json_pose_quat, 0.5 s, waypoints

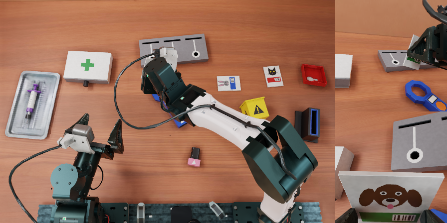R 405 78 118, 69 34 -64, 12 -92 -36, 53. L 237 205 179, 96 -25 -8, -23 -95 21, 96. Camera 22 29 897, 32 1 -95, -1 -100 -1
{"right": {"position": [0.405, 0.078, 0.118], "rotation": [0.195, -0.905, 0.013, -0.377], "gripper": 0.053}, "left": {"position": [0.237, 0.205, 0.179], "rotation": [0.157, 0.735, -0.019, 0.659], "gripper": 0.096}}

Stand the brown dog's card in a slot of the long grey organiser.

{"right": {"position": [0.494, 0.051, 0.092], "rotation": [0.035, -0.822, -0.040, -0.567], "gripper": 0.048}, "left": {"position": [0.237, 0.204, 0.179]}}
